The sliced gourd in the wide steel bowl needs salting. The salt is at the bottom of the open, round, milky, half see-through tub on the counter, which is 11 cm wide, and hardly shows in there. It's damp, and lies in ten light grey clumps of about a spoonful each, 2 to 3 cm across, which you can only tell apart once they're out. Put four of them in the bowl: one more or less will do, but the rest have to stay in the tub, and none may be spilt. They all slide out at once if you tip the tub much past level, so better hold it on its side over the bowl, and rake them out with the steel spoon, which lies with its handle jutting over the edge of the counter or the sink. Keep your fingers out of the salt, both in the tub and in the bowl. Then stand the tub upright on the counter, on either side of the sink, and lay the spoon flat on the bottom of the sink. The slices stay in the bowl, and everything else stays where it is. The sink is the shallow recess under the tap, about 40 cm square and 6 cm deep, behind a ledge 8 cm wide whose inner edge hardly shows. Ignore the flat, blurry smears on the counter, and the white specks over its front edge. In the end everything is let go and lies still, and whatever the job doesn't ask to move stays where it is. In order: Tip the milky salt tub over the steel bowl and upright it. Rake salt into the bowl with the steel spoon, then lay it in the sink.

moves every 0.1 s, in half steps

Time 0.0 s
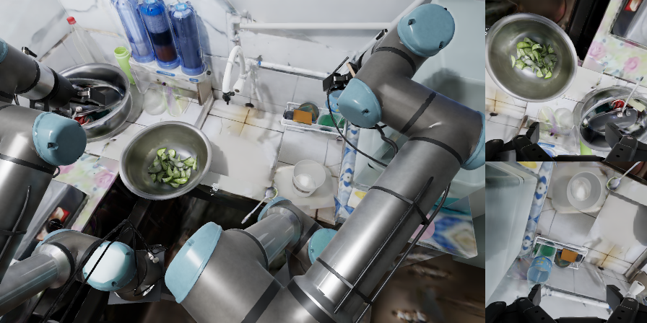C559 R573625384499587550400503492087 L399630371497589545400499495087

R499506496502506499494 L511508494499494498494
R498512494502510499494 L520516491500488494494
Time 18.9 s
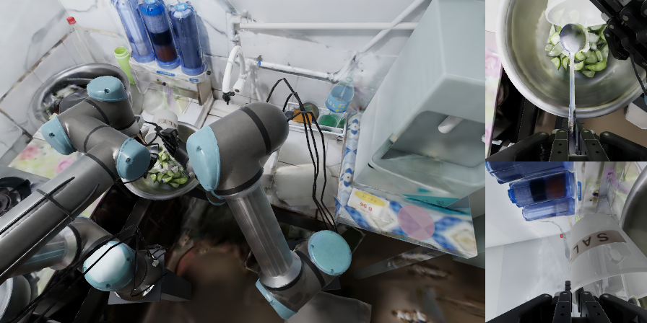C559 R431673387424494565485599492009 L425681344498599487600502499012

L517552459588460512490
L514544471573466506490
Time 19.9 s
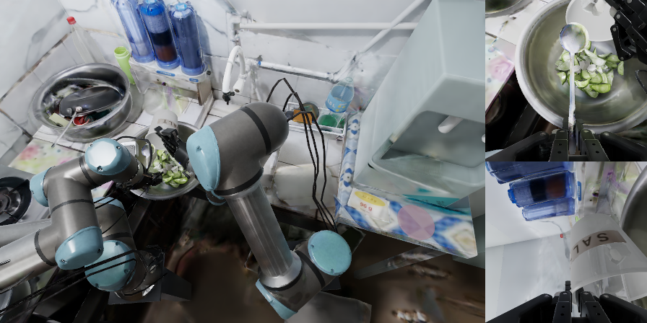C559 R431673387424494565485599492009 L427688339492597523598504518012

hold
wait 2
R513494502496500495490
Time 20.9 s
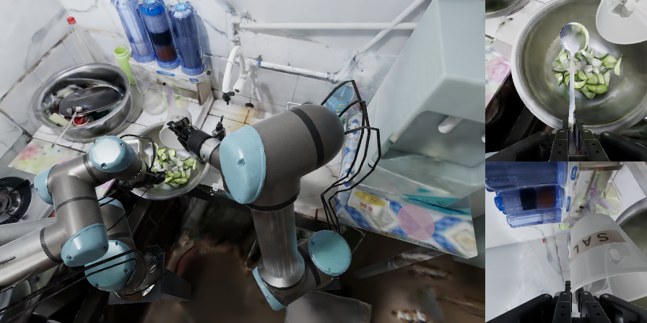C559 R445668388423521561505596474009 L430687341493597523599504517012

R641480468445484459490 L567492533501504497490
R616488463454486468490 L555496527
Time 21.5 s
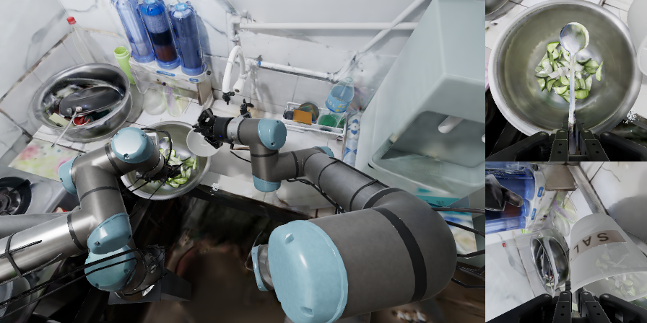C559 R467666382426553542529581449009 L442686346494597523599503515012

R613506458455480476490 L602510545
R600504458458482480490 L580510536
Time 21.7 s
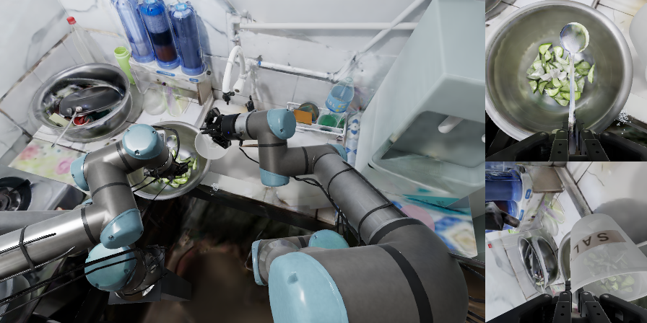C559 R473667380428560535535574443009 L447687349494597523599502514012

R617512453452478475490 L607520548499504498490
R596510457460480481490 L583518537
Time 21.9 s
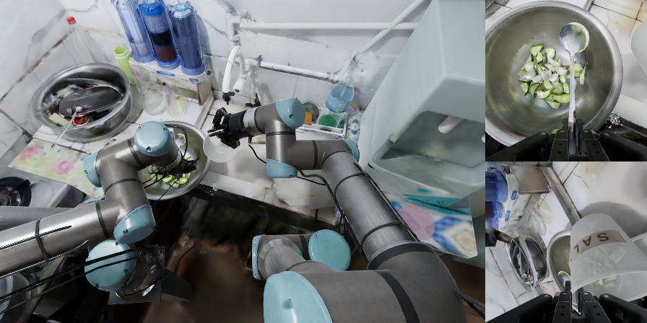C559 R480667378430566526541567438009 L453688351495597523599502514012

R618516448450474476490 L610526549
R637528442445468473490 L630540560
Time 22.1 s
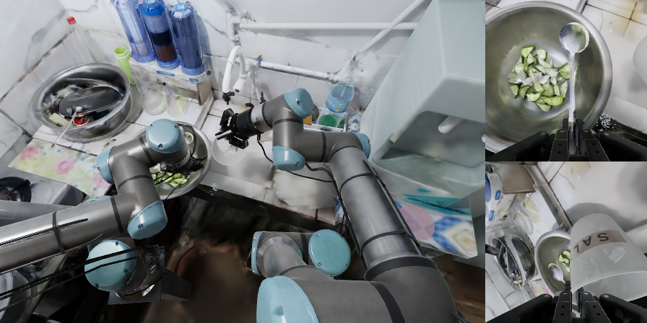C559 R486669376432572516547559434009 L458689354495597523599502513012

R657540438436462470490 L653556573499502498490
R667552437433456469490 L664576582497504497490
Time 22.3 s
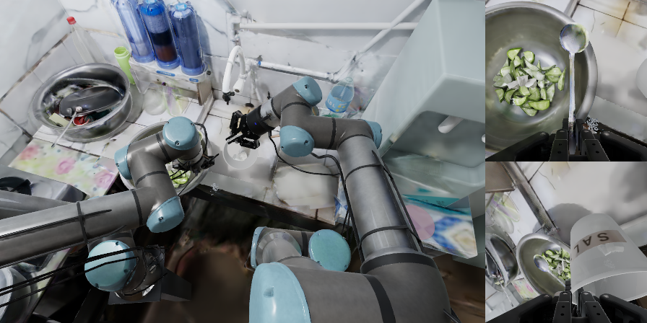C559 R495671373437577502555547431009 L467692358495597523599502513012

R669560438432452469490 L668592588
R668568447434450470491 L660610590495504497490
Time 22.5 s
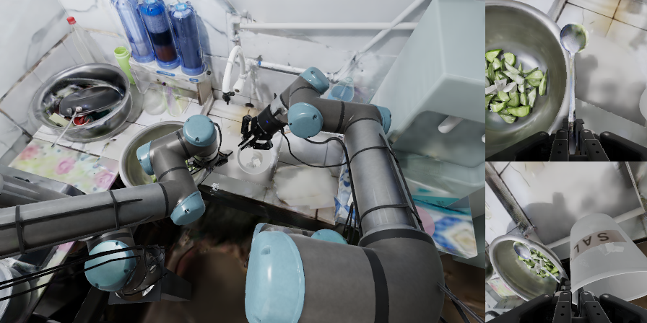C559 R506675369443581485565533431009 L477697363496598522599501512012

R664576455437448472491 L653626592495502497490
R656586470440446475491 L636644591495502497490
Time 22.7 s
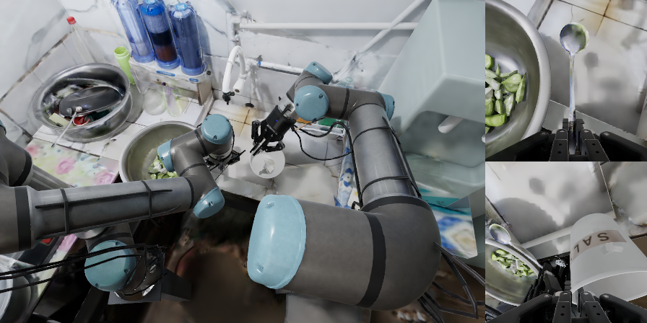C559 R515680366451581468573519435009 L487705369497598521599501511012

R650592482444446476491 L621656590495502497490
R637598495450448480491 L598666586495502497490
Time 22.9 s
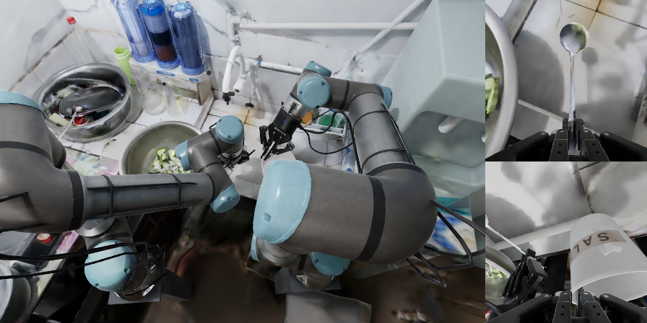C559 R524685365459579454581508442009 L494714375497598520599501511012

R625602505455450483491 L582672579495502497490
R604598511462458487491 L559662567495502497490
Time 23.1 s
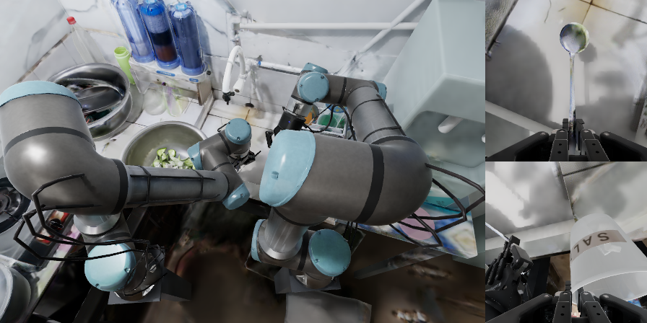C559 R532691365468575442587499450009 L500724380498598519599500510012

R584594513469466489491 L542648554
R556578512479476492491 L526618536
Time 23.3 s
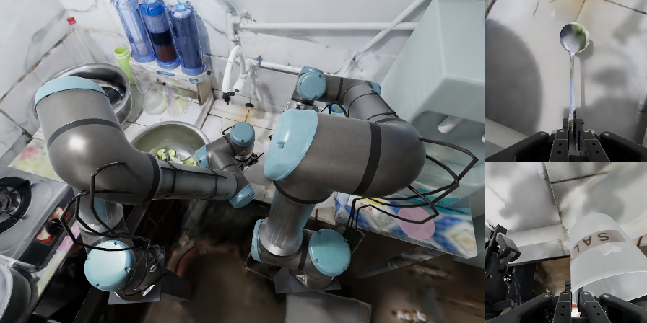C559 R538697366474571435590494457009 L502733383498598518599500510012

R534566508486484496491 L515592522
R518550505493490498491 L508562512
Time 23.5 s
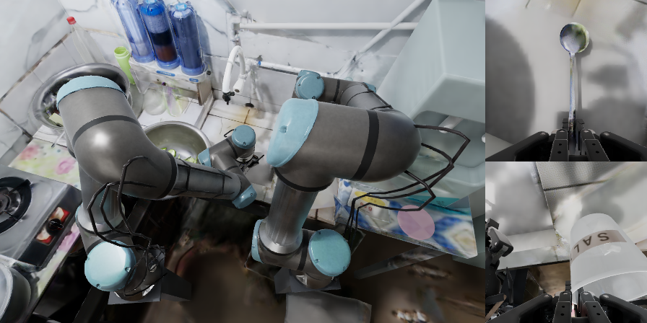C559 R540701366478569432592491461009 L503739385498598517600500510012

R509536501496494499491 L506542506
R504522501 L503524503
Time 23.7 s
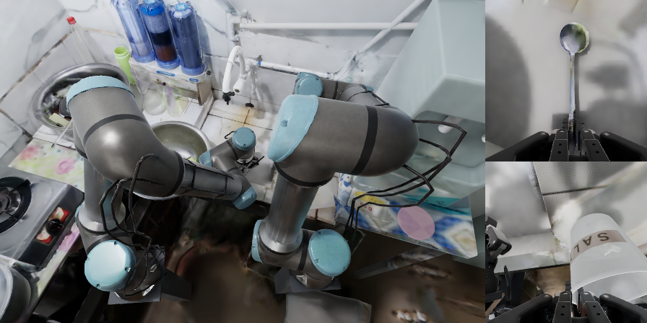C559 R541703367479569431592491462009 L504742385498599517600500510012

R501514497 L503514501
R501508497 L503506501
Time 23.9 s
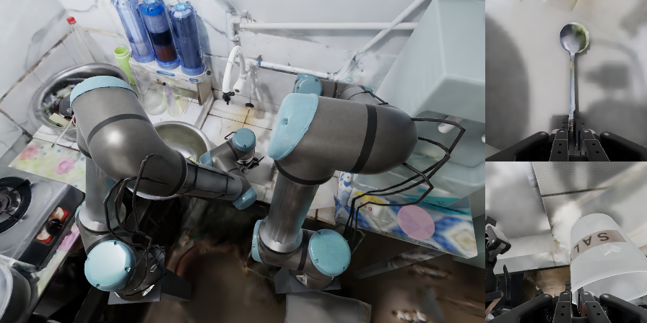C559 R541704367479569431592491463009 L504743385498599517600500510012

R499504498
hold
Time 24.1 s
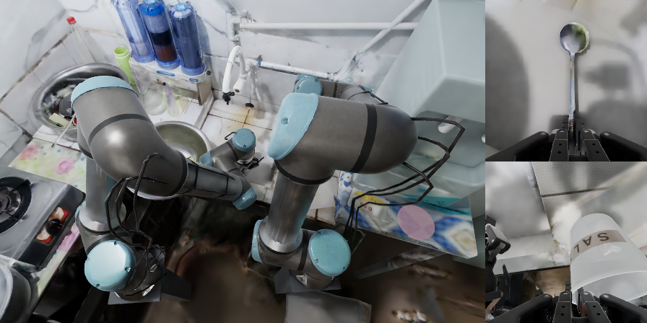C559 R541705367479569430592491463009 L504744385498599517600500510012

hold
hold
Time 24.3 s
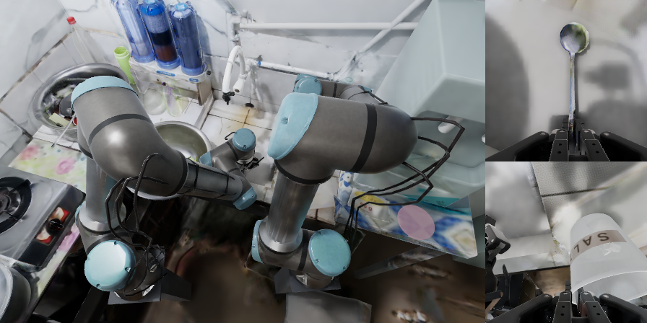C559 R541705367479569430592491463009 L504744385498599517600500510012

hold
hold
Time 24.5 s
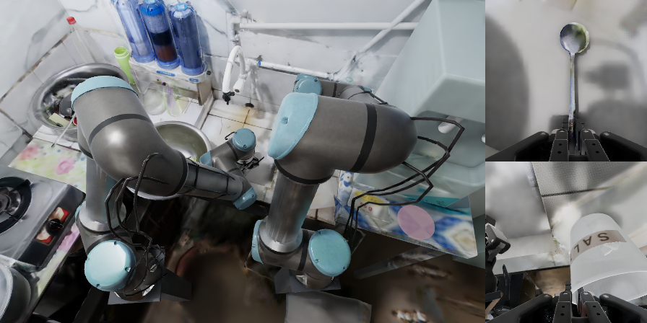C559 R541705367479569430593491463009 L504744385499599517600500510012

hold
hold
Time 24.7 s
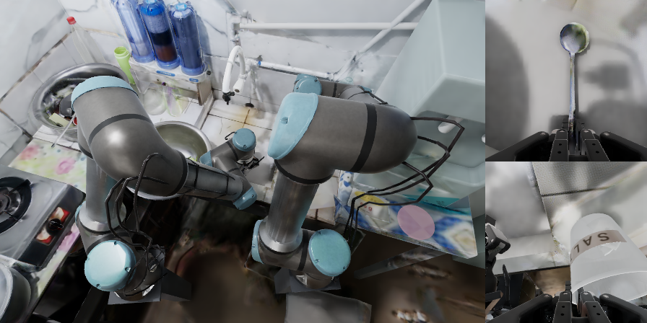C559 R541705367479568430593491463009 L504744385499599517600500510012

hold
hold
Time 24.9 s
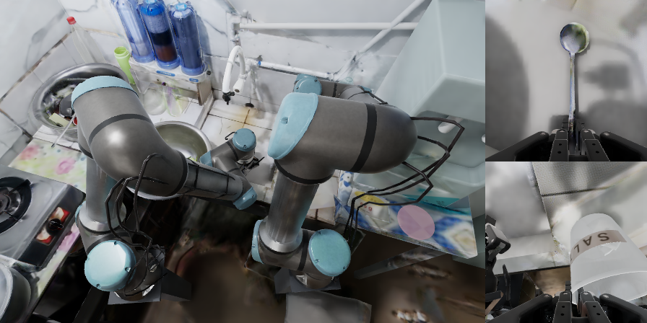C559 R541705367479568430593491463009 L504744385499599517600500510012

R500500500500502500529 L500500500498500501525
R500500500500502500529 L500498500498500501525
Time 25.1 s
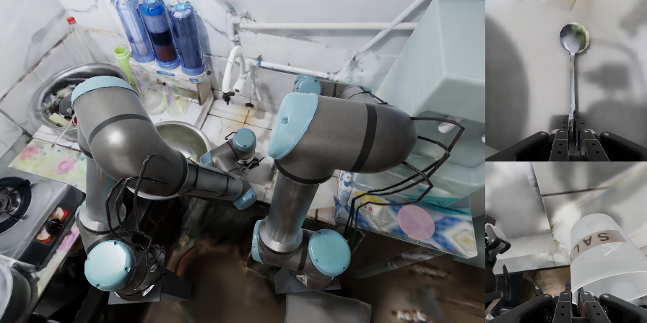C559 R541705366479568430593491463009 L504744385499599517600500510012

R500498500502502499529 L500498500498500501525
R500498500502500499529 L497498499500500500525
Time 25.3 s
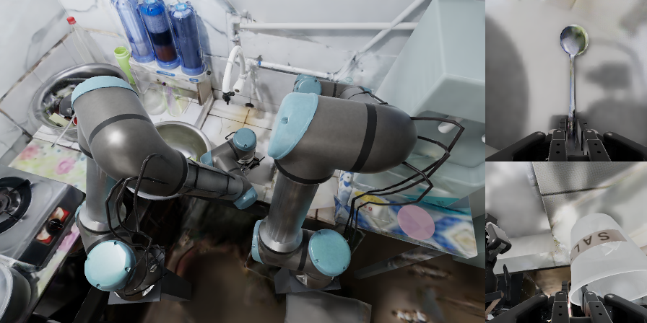C559 R541705366479568430592491463025 L504744385498599517600500510027

R503486501502500499519 L497484499500500500519
R503472501502500499506 L497472499
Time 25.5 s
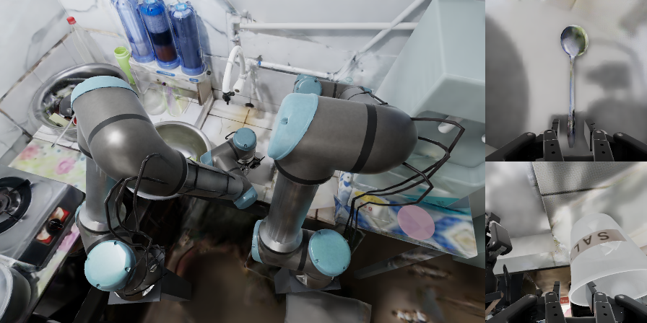C559 R541704366479569430592491463038 L504743385498599517600500510037

R503444503 L499438496
R503416510 L498410494
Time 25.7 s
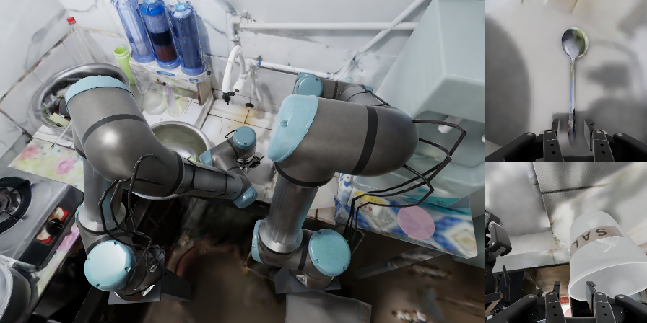C559 R541702366479569431592491463037 L504740385498599517600500510037

R508388527 L501374491
R514366544 L502350487
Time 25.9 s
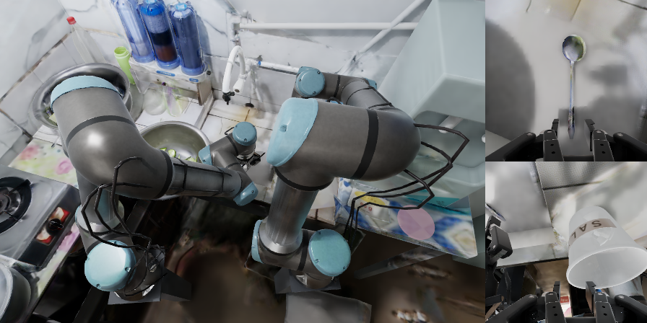C559 R541696367479569431592491463037 L504733385498599517600500510037

R516372550 L502356485
R516386550 L502372485
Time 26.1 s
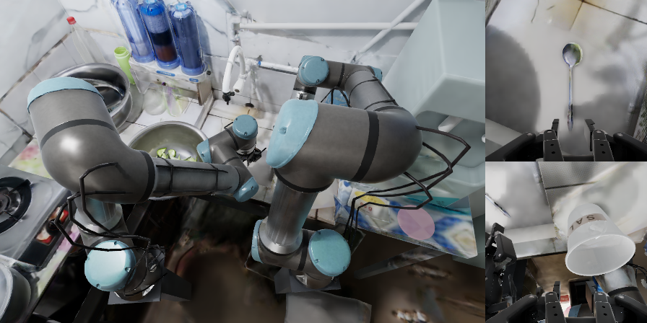C559 R542688371479569431592491463037 L504724384498599516600500510037

R511420536 L501410489
R508448525 L500442494
